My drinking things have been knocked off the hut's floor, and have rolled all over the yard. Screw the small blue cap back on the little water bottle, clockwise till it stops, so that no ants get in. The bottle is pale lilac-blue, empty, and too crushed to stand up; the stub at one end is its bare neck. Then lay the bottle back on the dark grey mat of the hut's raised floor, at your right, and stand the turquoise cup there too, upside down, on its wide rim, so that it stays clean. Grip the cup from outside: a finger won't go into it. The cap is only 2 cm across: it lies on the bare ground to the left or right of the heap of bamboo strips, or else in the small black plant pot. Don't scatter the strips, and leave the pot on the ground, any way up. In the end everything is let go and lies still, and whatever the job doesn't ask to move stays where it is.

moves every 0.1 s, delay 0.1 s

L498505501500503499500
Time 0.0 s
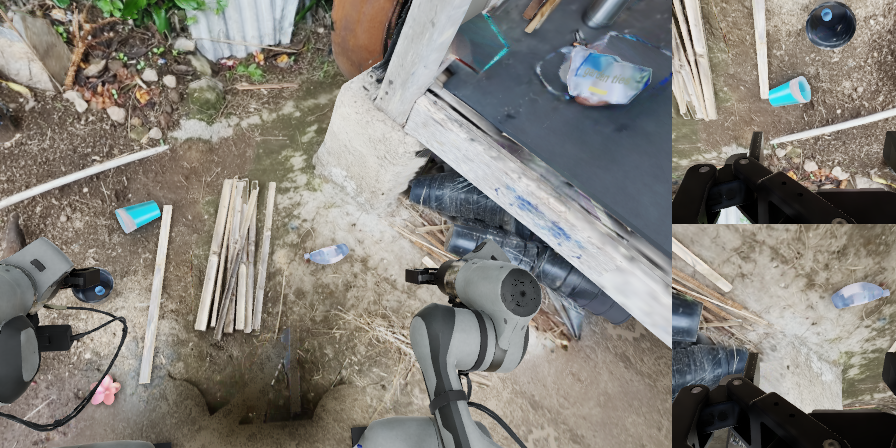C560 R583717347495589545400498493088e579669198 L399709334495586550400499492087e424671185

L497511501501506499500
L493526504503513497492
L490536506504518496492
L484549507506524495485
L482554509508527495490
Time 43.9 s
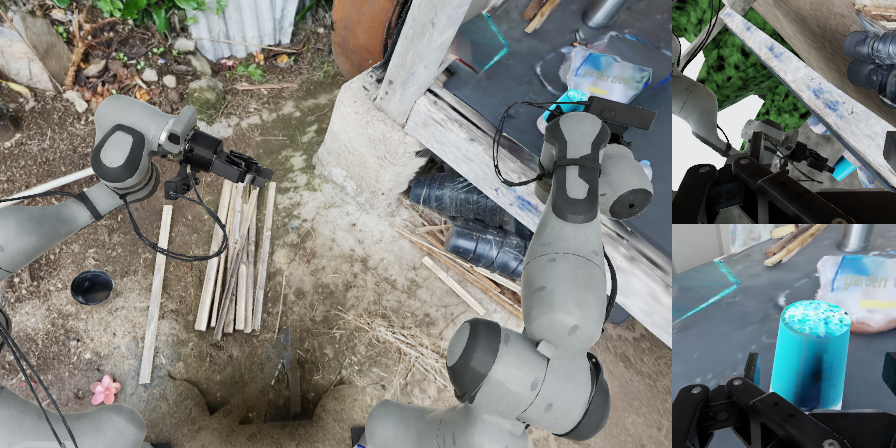C560 R660660425519532593598499480088e584644276 L494685378594514470512569571087e364703302

R492476465
R494480473
R497487484
R498492489
R499498495
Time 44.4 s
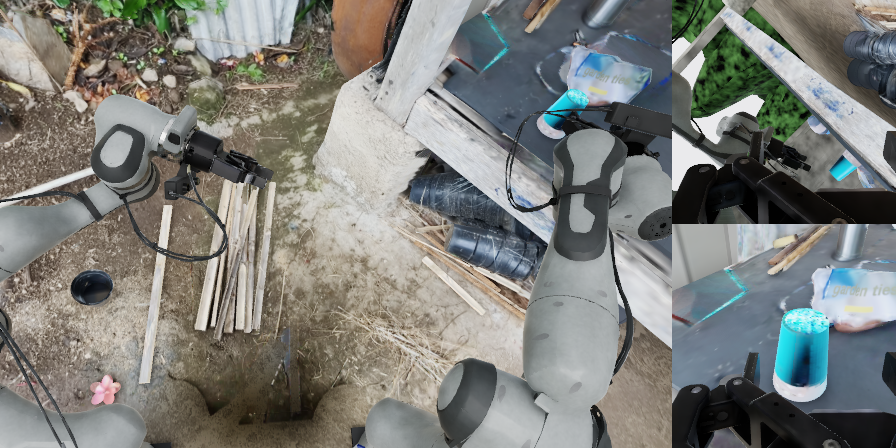C560 R658650413519532593598499480088e579642263 L494685378594514470512569571087e364703302

hold
hold
hold
hold
hold
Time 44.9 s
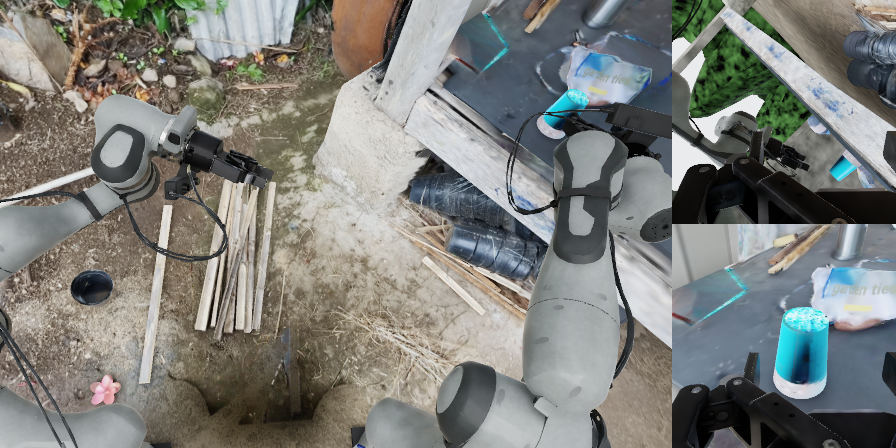C560 R658650412519532593598499480088e578642262 L494685378594514470512569571087e364703302

hold
hold
hold
hold
hold
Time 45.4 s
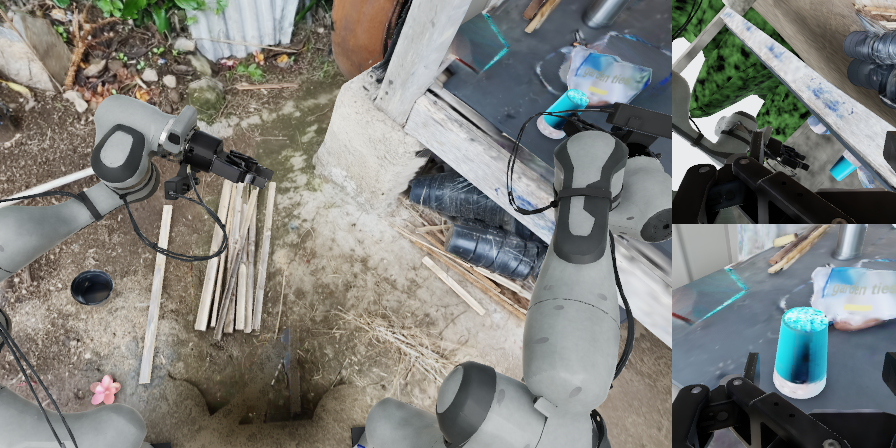C560 R658650412519533593598499480088e578642262 L494685378594514470512569571087e364703302

hold
hold
hold
hold
hold
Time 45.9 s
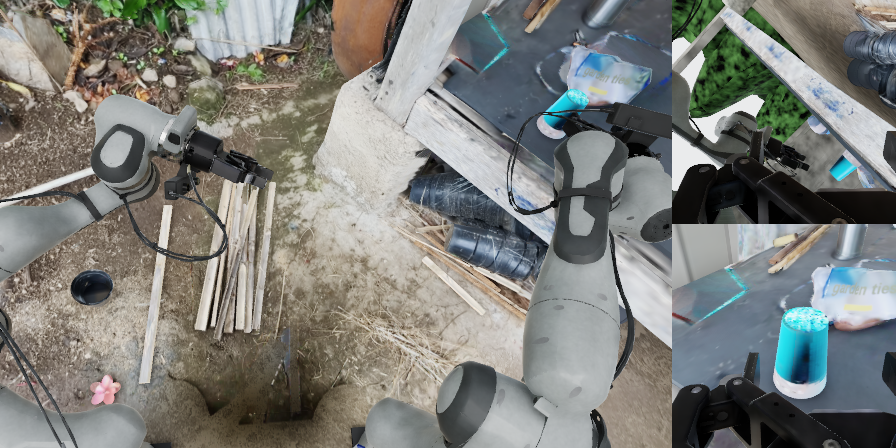C560 R658650412519533593598499480088e578642262 L494685378594514470512569571087e364703302

done
